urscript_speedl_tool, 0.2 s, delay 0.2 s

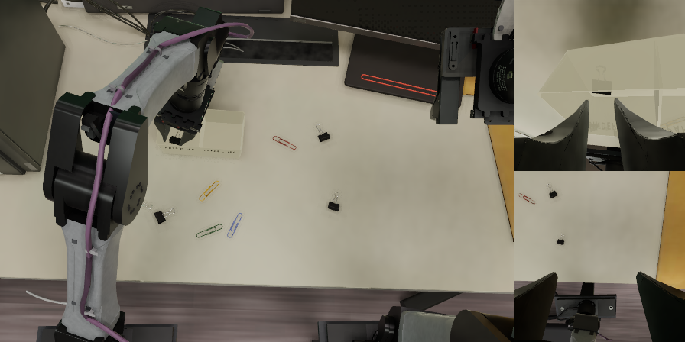R 277 500 275, 0 86 51, 100 -1 1, 87. L -131 788 366, -20 98 2, 93 19 -31, 26. Camera 818, 2 93 36, 100 -3 0

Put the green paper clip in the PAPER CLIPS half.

speedl(in_tool([0.000, 0.000, 0.000, 0.00, 0.00, 0.00]), a=5) # right
rq_move(0) # right
speedl(in_tool([-0.055, 0.013, -0.156, -0.06, -0.02, 0.24]), a=5) # left
rq_move(180) # left
